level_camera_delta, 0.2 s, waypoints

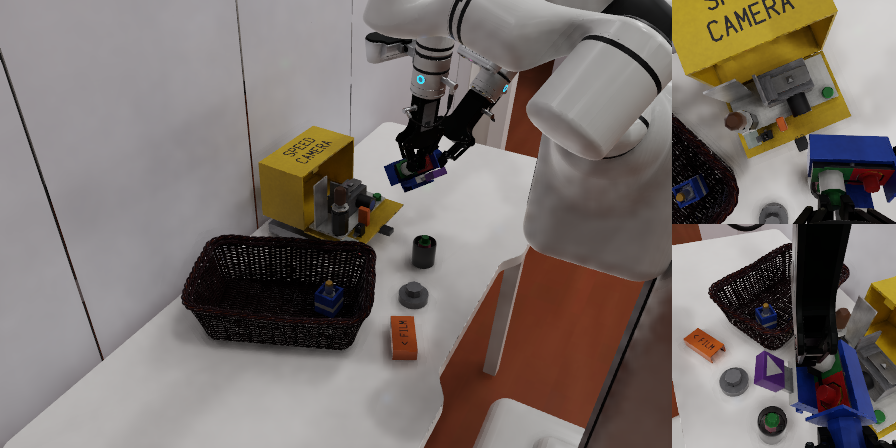R 187 545 978, -57 77 -30, -55 -9 83, 28. L 140 521 910, -4 100 6, 83 0 56, 12. Camera 731, 0 58 81, 100 0 0

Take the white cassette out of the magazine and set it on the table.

R499499501500500500472 L500487473500491502488
